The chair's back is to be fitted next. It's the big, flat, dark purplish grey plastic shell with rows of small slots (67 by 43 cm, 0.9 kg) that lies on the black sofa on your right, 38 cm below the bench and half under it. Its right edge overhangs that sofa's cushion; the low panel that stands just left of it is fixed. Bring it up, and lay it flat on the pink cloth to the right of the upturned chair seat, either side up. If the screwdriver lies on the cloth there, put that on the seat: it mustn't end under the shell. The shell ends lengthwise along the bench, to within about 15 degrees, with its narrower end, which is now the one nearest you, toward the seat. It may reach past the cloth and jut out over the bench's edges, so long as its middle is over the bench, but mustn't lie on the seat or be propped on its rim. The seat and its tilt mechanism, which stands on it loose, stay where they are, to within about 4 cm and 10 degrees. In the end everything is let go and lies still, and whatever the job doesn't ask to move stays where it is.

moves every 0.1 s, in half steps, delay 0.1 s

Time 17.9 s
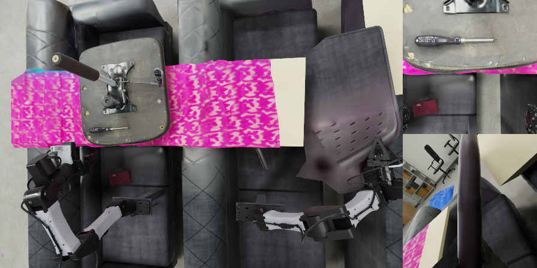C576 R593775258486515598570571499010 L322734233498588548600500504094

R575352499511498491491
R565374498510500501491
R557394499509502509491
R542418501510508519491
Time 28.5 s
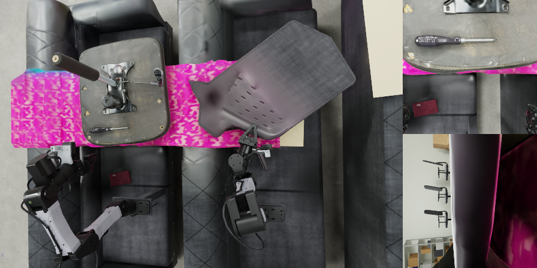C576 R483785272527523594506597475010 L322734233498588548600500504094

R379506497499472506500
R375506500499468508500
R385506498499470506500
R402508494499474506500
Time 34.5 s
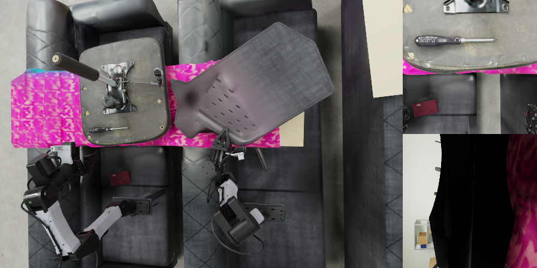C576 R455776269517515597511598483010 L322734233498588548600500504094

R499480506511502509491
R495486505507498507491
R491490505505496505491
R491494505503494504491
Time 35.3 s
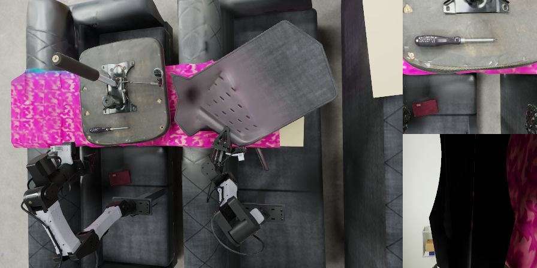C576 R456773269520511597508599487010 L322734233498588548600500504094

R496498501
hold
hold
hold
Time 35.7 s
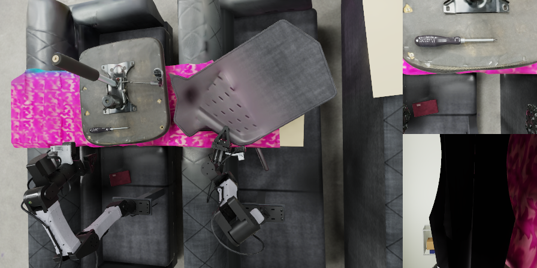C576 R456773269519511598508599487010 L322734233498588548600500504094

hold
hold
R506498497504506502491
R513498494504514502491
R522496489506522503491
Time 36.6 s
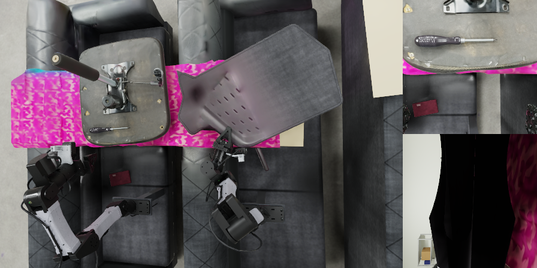C576 R459775268529511595510599486010 L322734233498588548600500504094

R539492479509540507491
R537502477506538503491
R538510475502538500491
R536524472499536496491
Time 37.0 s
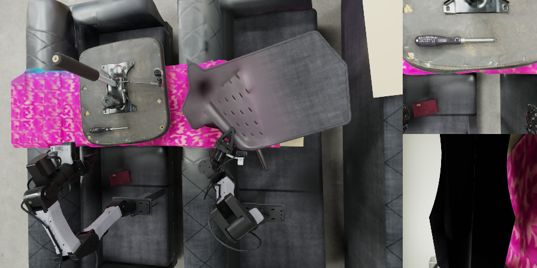C576 R465771267543506590502600492010 L322734233498588548600500504094

R534532472495532493491
R528548473489524489491
R519558474486518486491
R513568477486512486491
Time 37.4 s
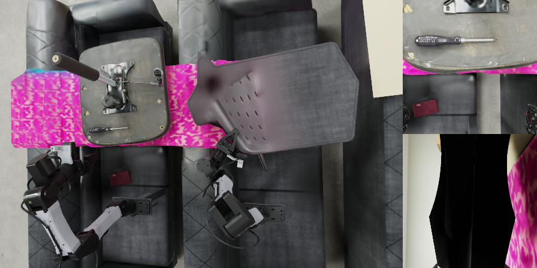C576 R469771265554503584498600497010 L322734233498588548600500504094

R509572479485508488491
R507572479485506488491
R509568477485506488491
R511560477483506488491
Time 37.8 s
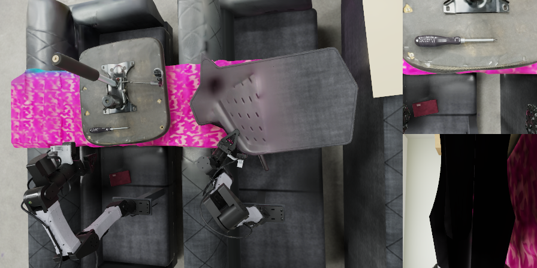C576 R469778265555504583497600497010 L322734233498588548600500504094

R513556477483506488491
R515552478484506486491
R515558478480506481491
R515560476478506479491
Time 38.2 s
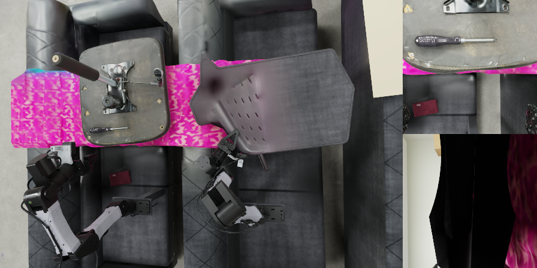C576 R469781265555505583494600498010 L322734233498588548600500504094

R515552476478506481491
R515546476480506483491
R515548476480506483491
R518548472478506479491
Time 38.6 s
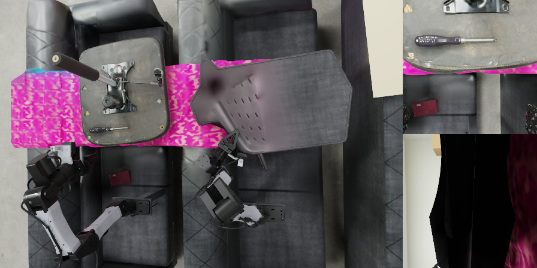C576 R468783265555506584492600499010 L322734233498588548600500504094

R520548470475506475491
R522546471475508473491
R522542471475508475491
R522540471477508475491
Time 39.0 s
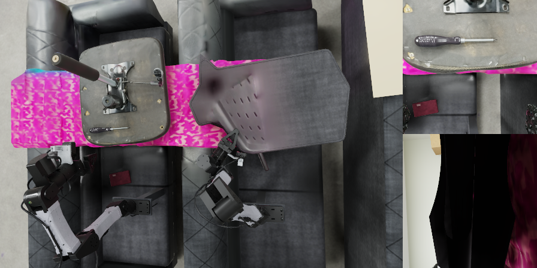C576 R468785266554506584491600499010 L322734233498588548600500504094

R522538471477508475491
R524536471477508475491
R526534473477510475491
R527530475479510475491
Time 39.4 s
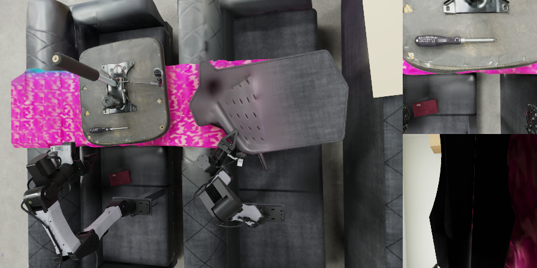C576 R467786265553507584492600497010 L322734233498588548600500504094

R527524477483510478491
R523518481486508480491
R518512486488506484491
R511506493491504489491
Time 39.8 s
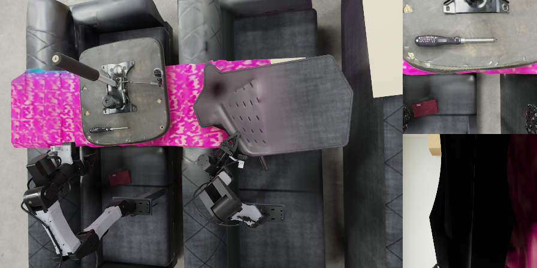C576 R470789263556508583497600492010 L322734233498588548600500504094

R504504497493502491491
R502500498495500495491
hold
hold
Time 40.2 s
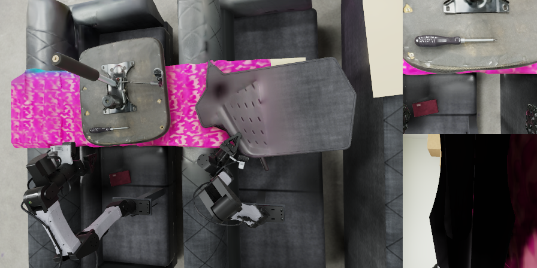C576 R470790262557509582501599489010 L322734233498588548600500504094

R500496500
R500496500
R500500500498500500514
R500504500
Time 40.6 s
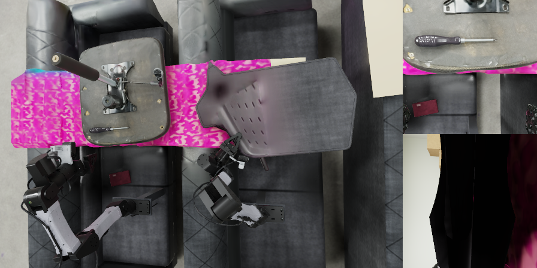C576 R471790262557509581502599488010 L322734233498588548600500504094

R498512502494498497514
R487526510490490503500
R480536516485484504512
R476540517481482504510
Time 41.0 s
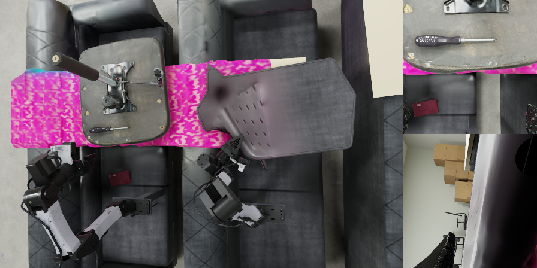C576 R474788259564505577507599488028 L322734233498588548600500504094

R466540512481476506509
R459540505481472506500
R446538495485466508500
R436536484485460510500
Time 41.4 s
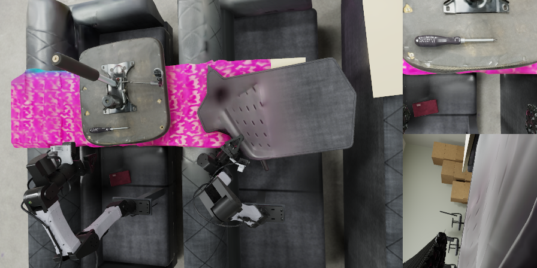C576 R473789259563505577512598484039 L322734233498588548600500504094

R433530475484456512500
R433526473482454512500
R434514478476452513512
R434506478470448512512
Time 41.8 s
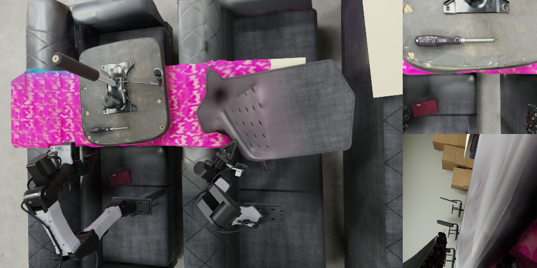C576 R466788254554505584515598484042 L322734233498588548600500504094

R440488484462444513520
R441482486454442514514
R448472493445442517520
R452472494441442517513
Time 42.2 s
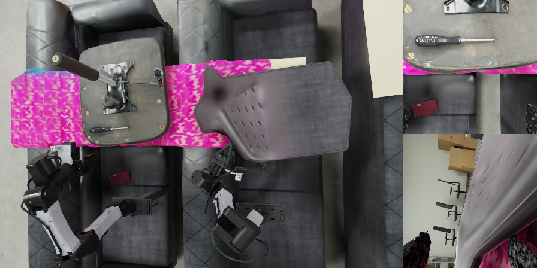C576 R462776251541512590512597481068 L322734233498588548600500504094

R454474498437444516520
R456486500433444516514
R456522496434448508510
R453546490439452506500
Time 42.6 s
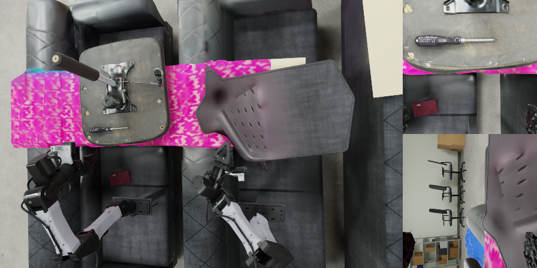C576 R461758252527524593505596474091 L322734233498588548600500504094

R449568487447458505500
R451570488455464508500
R451564490464468512500
R450554494470472516500
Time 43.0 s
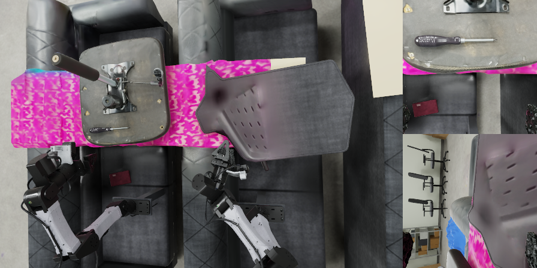C576 R461759252521535591512592462093 L322734233498588548600500504094

R452546496473474519500
R452546496473476519500
R452542496475476519500
R454538496480478518500
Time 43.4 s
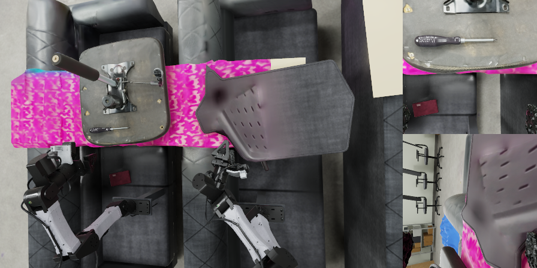C576 R460761251519539590513590458093 L322734233498588548600500504094

R458536497482480516500
R464530497484482512500
R470522498489484511500
R474512499493488509500
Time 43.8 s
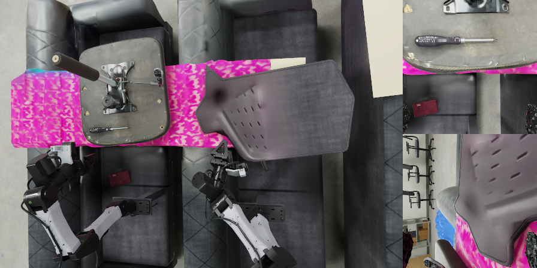C576 R457765251514545588511588453093 L322734233498588548600500504094

R480508499495490507500
R486504500497494506500
R490500499
R496498501
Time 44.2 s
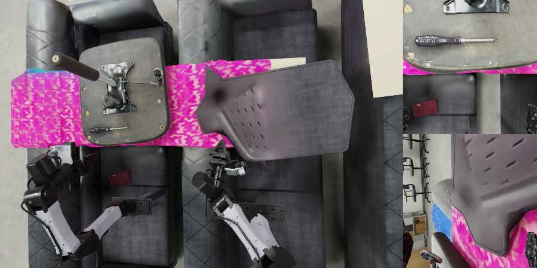C576 R454767251509548587511587451093 L322734233498588548600500504094

hold
hold
hold
hold
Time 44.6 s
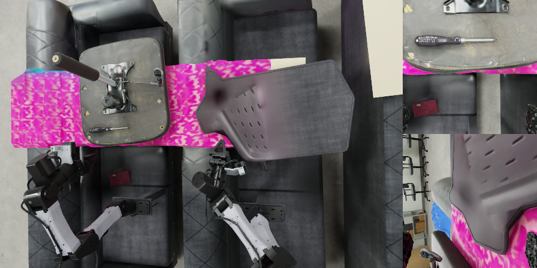C576 R454767250508549587510586451093 L322734233498588548600500504094

hold
hold
hold
hold
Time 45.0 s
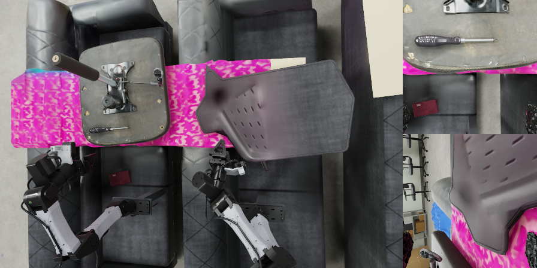C576 R454767250508549587510586451093 L322734233498588548600500504094

hold
hold
hold
hold
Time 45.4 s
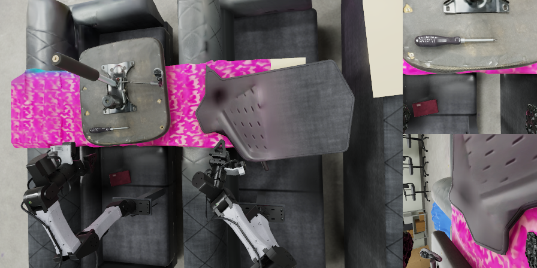C576 R454767251508549587510586451093 L322734233498588548600500504094

hold
hold
hold
hold
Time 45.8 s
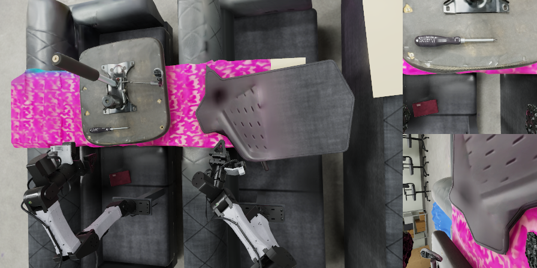C576 R454767251508549587510587451093 L322734233498588548600500504094

done
